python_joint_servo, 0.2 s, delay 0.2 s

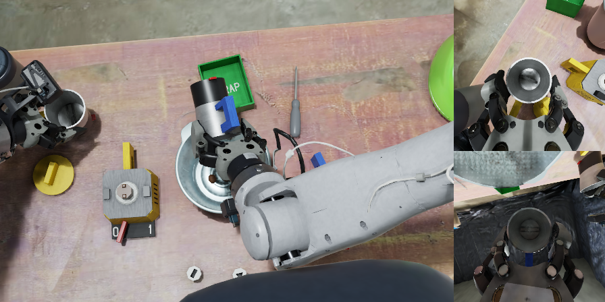R joints 11 -78 -45 -110 -101 -33 57, 430 21 204, 75 30 -59, -17 95 27, 82. L joints 15 -40 21 -59 30 -31 10, 512 298 110, 43 -57 -70, -82 -56 -4, 83. Camera 194 27 1082, 22 -2 -98, -9 -100 0
right.servo_j([0.193, -1.369, -0.779, -1.914, -1.761, -0.584, 0.990])
right.gripper.move(0.082)
left.servo_j([0.270, -0.702, 0.363, -1.035, 0.523, -0.537, 0.179])
left.gripper.move(0.083)

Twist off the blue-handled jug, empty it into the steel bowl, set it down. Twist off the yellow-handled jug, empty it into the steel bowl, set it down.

right.servo_j([0.082, -1.400, -0.839, -1.911, -1.837, -0.562, 1.232])
right.gripper.move(0.041)
left.servo_j([0.322, -0.776, 0.361, -0.886, 0.501, -0.604, 0.231])
left.gripper.move(0.042)
